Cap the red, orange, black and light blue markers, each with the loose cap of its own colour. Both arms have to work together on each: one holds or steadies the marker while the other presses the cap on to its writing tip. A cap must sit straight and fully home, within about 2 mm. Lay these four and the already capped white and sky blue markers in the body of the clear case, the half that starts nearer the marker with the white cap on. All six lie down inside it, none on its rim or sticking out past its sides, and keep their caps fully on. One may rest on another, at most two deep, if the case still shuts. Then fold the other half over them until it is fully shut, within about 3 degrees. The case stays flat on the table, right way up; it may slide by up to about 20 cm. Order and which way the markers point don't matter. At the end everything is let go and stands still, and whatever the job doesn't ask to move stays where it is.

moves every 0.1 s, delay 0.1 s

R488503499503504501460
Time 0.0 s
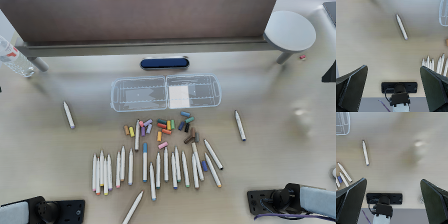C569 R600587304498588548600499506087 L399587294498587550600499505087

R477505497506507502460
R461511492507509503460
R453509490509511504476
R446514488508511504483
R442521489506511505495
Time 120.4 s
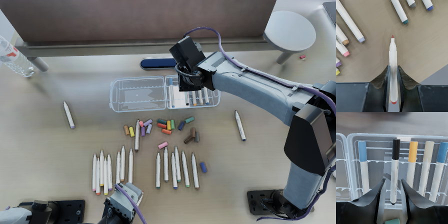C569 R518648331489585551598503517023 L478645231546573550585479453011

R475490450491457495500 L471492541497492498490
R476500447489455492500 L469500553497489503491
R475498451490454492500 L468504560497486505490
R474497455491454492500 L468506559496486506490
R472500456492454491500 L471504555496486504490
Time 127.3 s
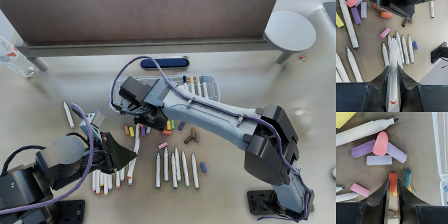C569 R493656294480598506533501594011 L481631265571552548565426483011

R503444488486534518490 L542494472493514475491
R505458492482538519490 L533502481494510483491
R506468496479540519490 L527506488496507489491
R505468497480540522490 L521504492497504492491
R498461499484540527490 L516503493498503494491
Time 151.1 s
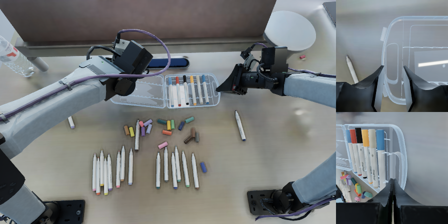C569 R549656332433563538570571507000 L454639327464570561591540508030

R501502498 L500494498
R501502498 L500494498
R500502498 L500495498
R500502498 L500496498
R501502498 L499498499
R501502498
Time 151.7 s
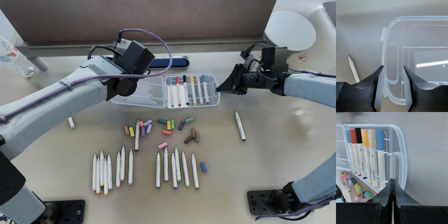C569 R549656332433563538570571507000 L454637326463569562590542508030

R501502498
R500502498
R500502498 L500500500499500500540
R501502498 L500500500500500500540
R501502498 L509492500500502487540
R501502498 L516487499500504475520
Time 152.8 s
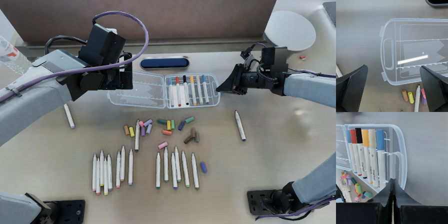C569 R549656332433563538570571507000 L456625325499576565600497505086

R500502498 L512481505509509444500
R500502498 L499498503507506448500
R501502498 L492502503508504452500
R501502498 L499507504508500463500
R501502498 L508509505508497473500
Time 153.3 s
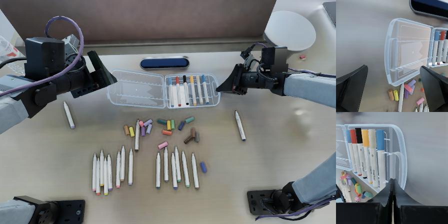C569 R549656332433563538570571507000 L446635324530569565586450513086

R500502498 L530503500506499482500
R500502498 L543504494502501488500
R500502498 L548489495501503491500
R501502498 L542480498500501493500
R501502498 L533466505501498495500
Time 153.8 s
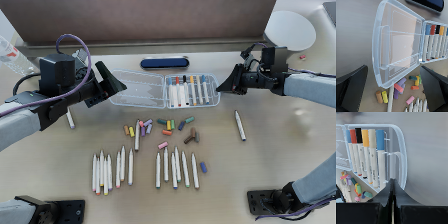C569 R549656332433563538570571507000 L460638320539566564581442511086

R501502498 L531458507501497495500
R500502497 L539455506501498495500
R500502497 L546456504500499494500
R500502497 L551462504499498494500
R500502497 L553467504498497495500
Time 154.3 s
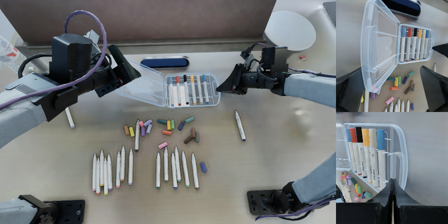C569 R549656332433563538570571507000 L474620324538564567581442510087

R500502497 L557476504498497495500
R500502498 L560481504499497495500
R500502498 L564489504499498495500
L566495504499498495500
L566504503499498495500
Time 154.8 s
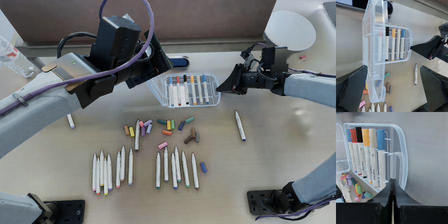C569 R549656332433563538570571507000 L500612326539562568580441508087

L565512502499498495500
L561520502499498495500
L559524502499499495500
L553526502499499495500
L548524504500499494500
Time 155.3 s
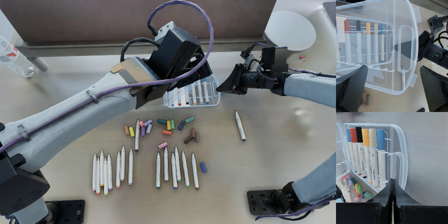C569 R549656332433563538570571507000 L525621326540562567580441507087

R500493499 L540521505500499493500
R500486499 L535519507501499493500
R511482490497496500500 L531517508502498492500
R522479482494493500500 L530517509503498491500
R534465479497495500500 L528518508503499491500
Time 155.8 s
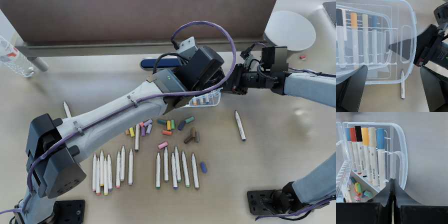C569 R551656330433566534571570506000 L536633325539564567581442507087

R545451482502499501500 L526518509503499491500
R539445481505500502500 L523516509503499491500
R526440482510499504500 L520514509503499491500
R512447485511498505500 L518510508502499491500
R506456488510499506500 L516509507502499491500
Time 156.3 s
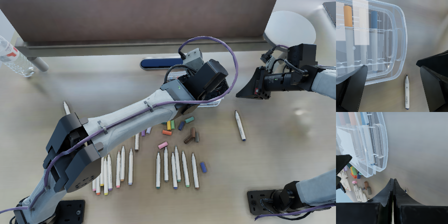C569 R567649321438571532575566500000 L540643326540563567581442507087

R501463496509499507500 L513511506502499492500
R498466502509499507500 L511512505501500493500
R496466506510498507500 L509510504501500494500
R496465508511498507500 L507510503500500495500
R496465509511499507500 L506509502500500495500
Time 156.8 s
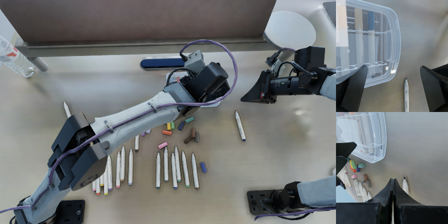C569 R568649318438572531576566499000 L542644327541561568580440506087

R495465510512499507500 L506509502500500495500
R495467510511499507500 L506509502500500495500
R495474508508499506500 L505509502500500495500
R496484506505499505500 L505507501499500496500
R498491506503499503500 L504507500499500497500
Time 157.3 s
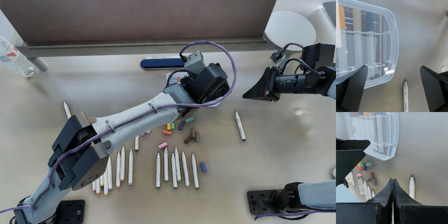C569 R567642318434566535572569504000 L543645328542559569578437506087

R499493506 L502507499
R500495506 L500508498
R501499504 L499508498
R501501502 L498508498
R501501501 L498508498
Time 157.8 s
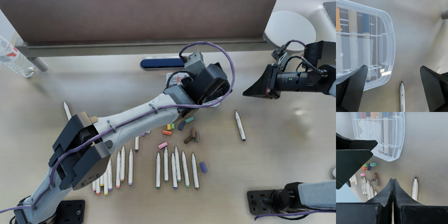C569 R567640320432564536571571506000 L544644328543557570576435506087

R501501501 L498508497
R501501501 L498507497
R501501501 L498507497
L498507497
L498507497
L498507497
L498507497
L498507497
R500501501500501499540 L497486497499501501500
R500501500500501499540 L496466496500501500500
R500501500500501499540 L483449486
R500502499500500499522 L470431476501503500500
R500502499499500499516 L450428467500507504500
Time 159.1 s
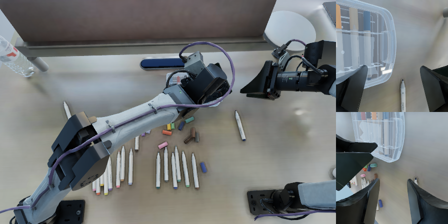C569 R567639320433564537570571506054 L540645324542562566578438508087

R500502499500500499506 L441425466502512506500
R500502499 L435431475504515508500
R500502499 L427442485505517510500
R500502498 L422455490505517513500
R500501498 L420463490504518515500
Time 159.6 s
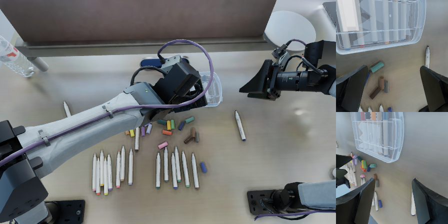C569 R567640321433564537571570506060 L517638311540575553588452501087

R500501498 L425465489505518514500
R499501498 L429463489506518513500
R499501498 L439462493507515510500
R500501498 L448462497508512508500
L461464500509509505500
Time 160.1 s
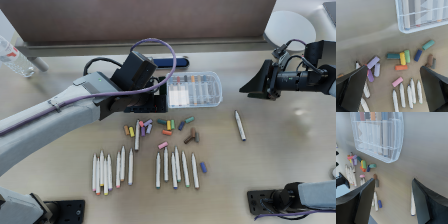C569 R567640321433565537571570506060 L487639306531587540595472488087

L469466501509506503500
R499501498 L481465503510505500500
L490463505510503498500
L495462506511502496500
L497461507511502496500
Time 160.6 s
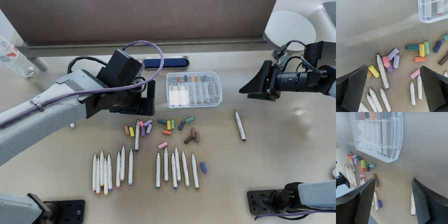C569 R567640320433565537571570506060 L480640304527589536596477484087

L497461508511501496500
L498461509511501495500
L498463509511501495500
L499469508509500496500
L501479506506500498500
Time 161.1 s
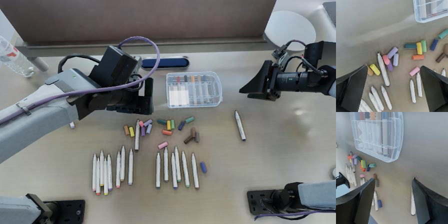C569 R567640320433565537571570506060 L478633304531586541595475481087

L502489505504499499500
L502495504
L500498502
L500498502
L501499502
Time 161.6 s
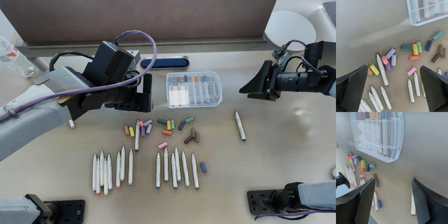C569 R567640320433565537571570506060 L479631305532584543595475480087

L501499501
hold
hold
hold
hold
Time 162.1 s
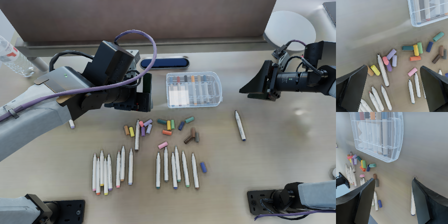C569 R567640320433565537571570506060 L479631306531584544595475481087

hold
hold
hold
hold
hold
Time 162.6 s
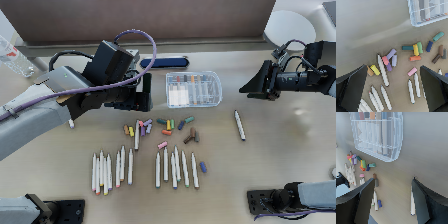C569 R567640320433565537571570506060 L479631306531584544595475481087

hold
hold
hold
hold
hold
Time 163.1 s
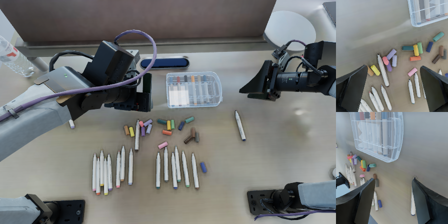C569 R567640320433565537571570506060 L479631306531584544595475481087

done
